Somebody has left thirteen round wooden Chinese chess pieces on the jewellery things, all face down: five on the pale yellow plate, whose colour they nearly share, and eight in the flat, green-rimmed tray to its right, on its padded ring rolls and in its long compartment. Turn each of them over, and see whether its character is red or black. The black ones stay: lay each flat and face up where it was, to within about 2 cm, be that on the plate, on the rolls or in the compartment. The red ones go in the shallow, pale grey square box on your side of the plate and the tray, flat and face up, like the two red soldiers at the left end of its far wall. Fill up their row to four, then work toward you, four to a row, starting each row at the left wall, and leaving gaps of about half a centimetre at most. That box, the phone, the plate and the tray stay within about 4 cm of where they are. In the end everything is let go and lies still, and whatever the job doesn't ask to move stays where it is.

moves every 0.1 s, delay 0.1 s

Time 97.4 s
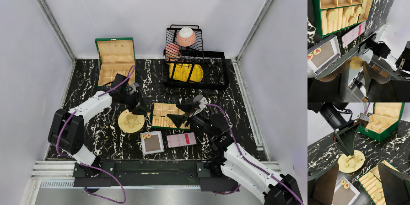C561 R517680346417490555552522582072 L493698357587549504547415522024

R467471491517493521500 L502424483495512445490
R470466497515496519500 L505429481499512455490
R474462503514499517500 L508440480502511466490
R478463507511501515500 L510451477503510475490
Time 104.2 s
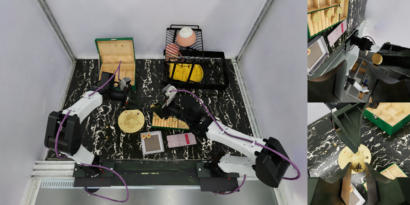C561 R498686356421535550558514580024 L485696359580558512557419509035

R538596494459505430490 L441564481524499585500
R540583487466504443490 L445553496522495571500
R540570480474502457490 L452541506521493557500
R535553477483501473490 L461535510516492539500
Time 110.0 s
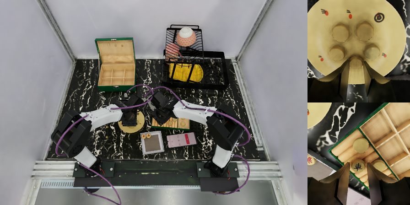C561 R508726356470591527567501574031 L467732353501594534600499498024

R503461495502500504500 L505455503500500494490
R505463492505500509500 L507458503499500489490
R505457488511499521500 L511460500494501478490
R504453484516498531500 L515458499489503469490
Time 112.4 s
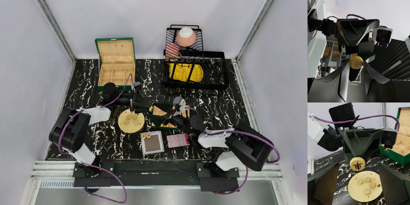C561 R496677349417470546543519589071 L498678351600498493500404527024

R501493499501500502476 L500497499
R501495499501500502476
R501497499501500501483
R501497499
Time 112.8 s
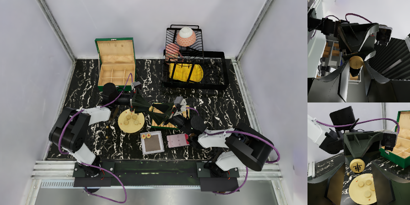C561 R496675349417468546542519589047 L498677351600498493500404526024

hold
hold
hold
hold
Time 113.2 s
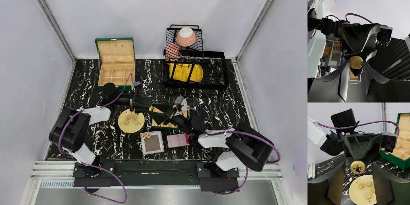C561 R497674349418467546542519589047 L498677351600498493500404526024

R500503500
R500503500
R500503500
R500503500
R500503500
R500503500
R500503500
R500503500
R500503500
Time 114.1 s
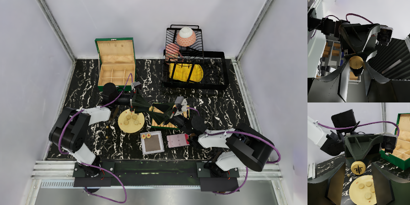C561 R497674349418467546542519589047 L498678351600498493500404527024

R500502500
R500502500
R500502500
R500502500499500499468
R500502500499500499468
R500502500499500499478
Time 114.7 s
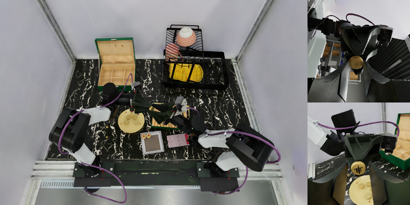C561 R497674349418467546542519589024 L498678351600498493500404526024

R500502500499500499492
R500502500499500499492
R500502500500500499492
R500502500 L500499500501500500521
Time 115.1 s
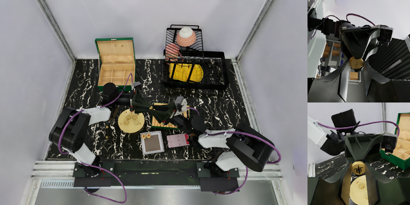C561 R497674349417467546542519589024 L498678351600498493500404527024

L500499500501500500521
L500499500500500500518
hold
hold
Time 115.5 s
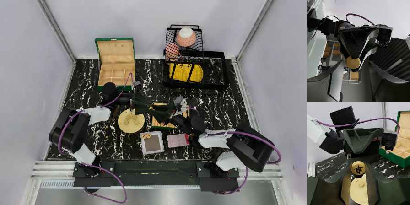C561 R497675349417469546542519589024 L498677351600498493500403526044

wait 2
R503498499 L493502503
R505498498 L486502506
R509498496 L475502511500500500500
R512498494 L467502516501499500500
R511500494 L474493511509496500500
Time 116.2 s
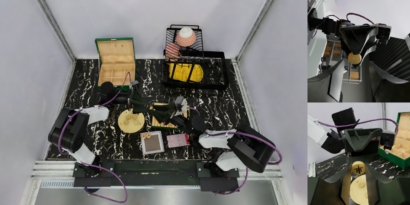C561 R498674348417467546542519589024 L492677354600498494500403525044

R508503497 L484485504516493501500
R504507499 L496469494530488502500
R503511500497500498490 L501455490541482503500
R502511500497500498490 L505447492550475504500
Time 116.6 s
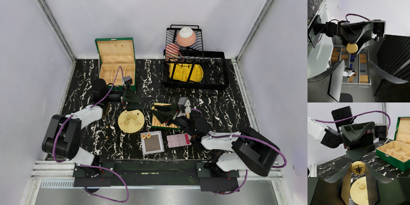C561 R499672347418465545542518589024 L488669352600498499498400507044

R502510500497500498490 L508449496553470504500
R498512501497499494490 L510454499553468505500
R493514502497497490490 L509457505552465505500
R482523503497493478490 L507455509553463505500
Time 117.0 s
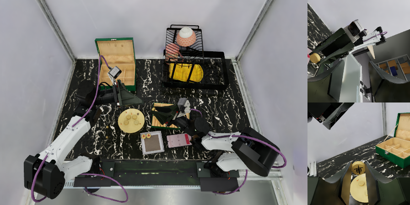C561 R499676347416471546542519589024 L490644343597489521503417444044

R472529504497488469490 L506452511554462505500
R459537506497483456490 L504455514550463505500
R453548506496480447490 L502459517545464504500
R451565503494478439490 L499473522534469504500
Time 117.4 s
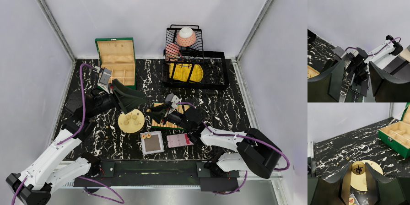C561 R489680351407498536536508593024 L493625336589471535521457412044

R454584499491477432490 L498483523525474504500
R459593492489475429490 L497491522515481503500
R465589491489475428490 L497495518509487501500
R474577491491477434490 L499497513504492500500
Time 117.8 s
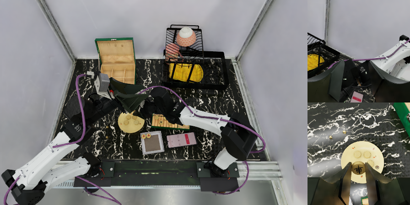C561 R470699354417553515518499598024 L492622339583467544538476411044

R483568491493479439490 L500498510502495499500
R500561488495484452490 L502498508501497499500
R515553486496488463490 L502498507
R524541487497493475490 L503498506
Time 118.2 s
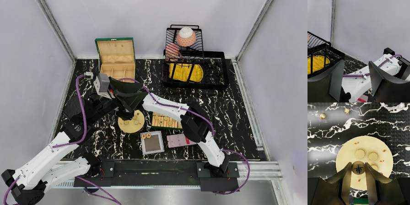C561 R461718353449586499500501600024 L491621340582466547541477412044

R515527494500496487490 L502497503
R505515497501497494490 L502498502
R500509498502497497490 L501498500
R500509498501498498490 L500498499
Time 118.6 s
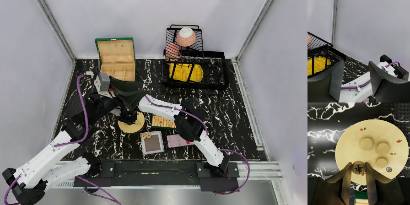C561 R465723352458591497498502600024 L492621342581465548542477412044

R500509498501498498490
R499508497 L499498499
R499508497 L500498499
R499507498 L500499499
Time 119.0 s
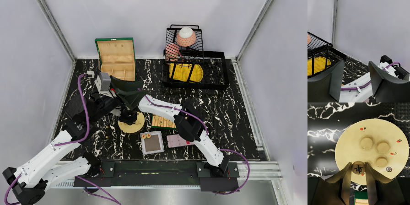C561 R465723352458591497498502600024 L492621342581465548542477412044

R499507497
R498507497
R499506498
R499504499
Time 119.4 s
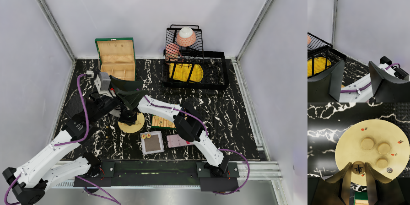C561 R465725352459591497497502600024 L492621342581465547542477412044

hold
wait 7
R500502501
R499505501
R499511500
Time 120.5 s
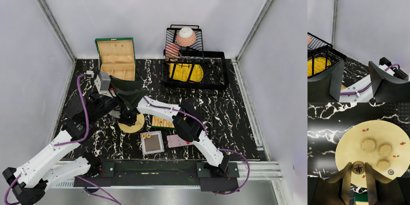C561 R465725352459591497496501600024 L492621342581465547542477412044

R500516500
R501519500
R500517500
R499514501
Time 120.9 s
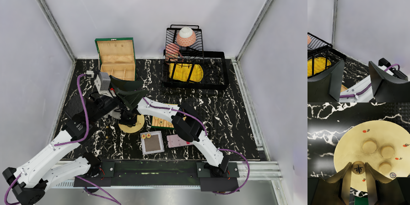C561 R465730351460591497496502600024 L492621342581465547542477412044

R498510501
R499507501
R499505500
R501505500
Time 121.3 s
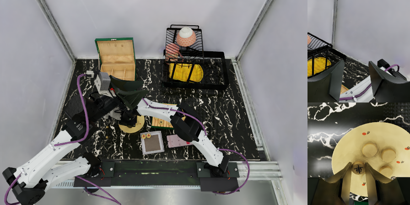C561 R465731352459591498496501600024 L492621342581465547542477412044

R501505499
R501505499500500499514
R501504499499500499508
R501503499500500499505
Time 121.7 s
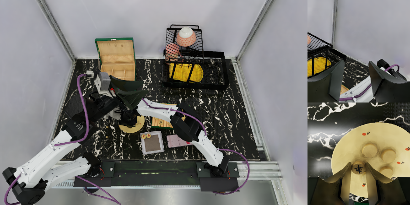C561 R465732352459591497496501600034 L492621342581465547542477412044

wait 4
R500491500
R500483500
R500471499
R499458499
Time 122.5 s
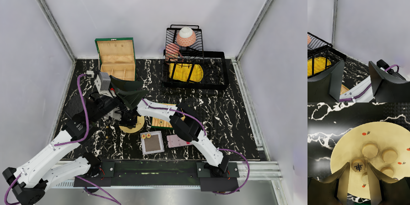C561 R465732352461592497497502600031 L492621342581465548542477412044

R506456503500506501500
R514459506500512501500
R539465511499527499508
R558461517499540498508
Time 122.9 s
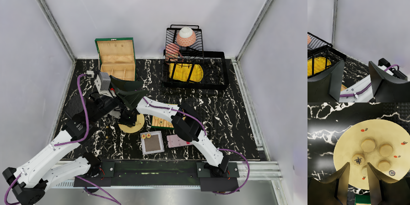C561 R467727351462593498503503600033 L492621342581465548542477412044

R572457525500551498506
R572453534502557500500
R568459533503556500500
R564469527502554499500
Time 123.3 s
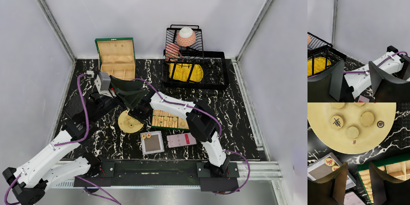C561 R490719358470594514549503587039 L492621342581465548542477412044

R547486517501540499500
R533500509500529499500
R519507503501517500500
R508507504502510502500
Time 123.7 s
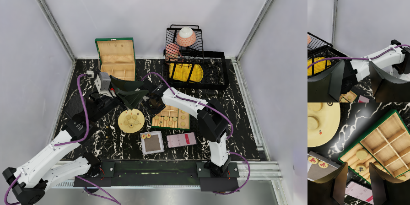C561 R503721361480596520575501567039 L492621342581465548542477412044

R501498506504506503500
R498490509505504504500
R498487509505503504500
R500488507504503503500
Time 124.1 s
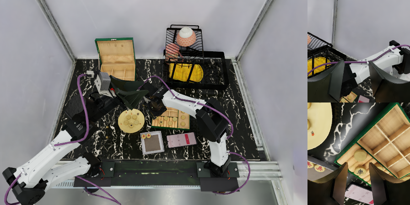C561 R503723361480596521576501565039 L492621342581465548542477412044

R501488506504503502500
R501488505503503502500
R501488504503503502500
R501489503503502502500
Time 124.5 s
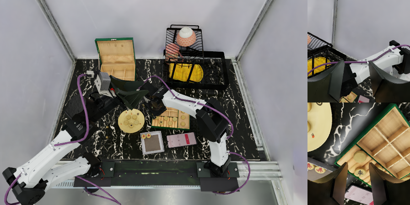C561 R503722362480595523577501564039 L492621342581465548542477412044

R500491502
R500496501
hold
R500504500
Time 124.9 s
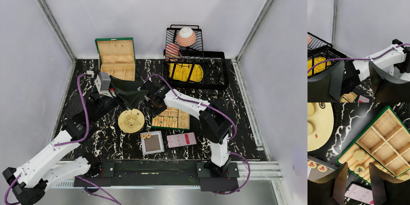C561 R503719363478594525578501563039 L492621342581465548542477412044

R500504500
R500503500
R500503500
R500503500
R500503500
R500503500
R500503500
R500503499
R500507501
R500510502
R501517502
R502524502
R502524501
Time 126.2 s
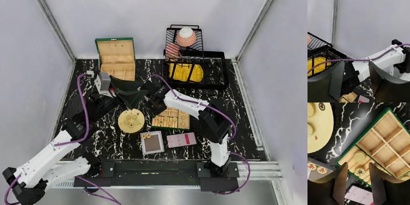C561 R503722363478594525578501563039 L492621342581465548542477412044

R501521502
R500514503
R500510503
R500507503
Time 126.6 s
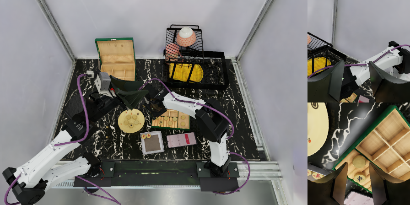C561 R503726363479594525578501563039 L492621342581465548542477412044

R501506502
R502506501
R502506500
R503506500
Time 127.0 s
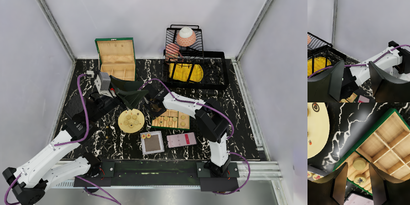C561 R502727363478594526578501563039 L492621342581465548542477412044

R503505500
R502503500
hold
hold
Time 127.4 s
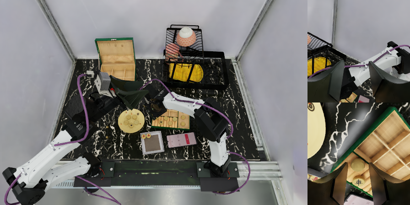C561 R503728363479595525578501562039 L492621342581465548542477412044

hold
R499500499499499500477
R499500499499499500477
R499500499499499500483
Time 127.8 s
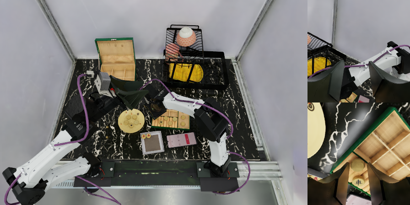C561 R503728363479595525578501563025 L492621342581465548542477412044

R499499499499500501491
R499499499499500501492
R499499500500500500492
R499491500 L500506500500500500527
R499483500 L500512500500500500527
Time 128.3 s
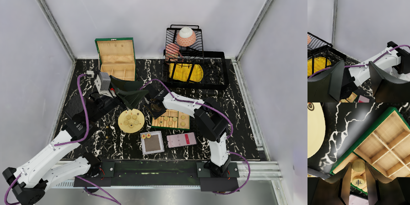C561 R503728363479595525578501563025 L492621342581465548542477412048

R499471500 L500528500500500500520
R498459501 L500540500
R498458500498501505490 L500551500
R501461497495502509490 L500554499503500498500
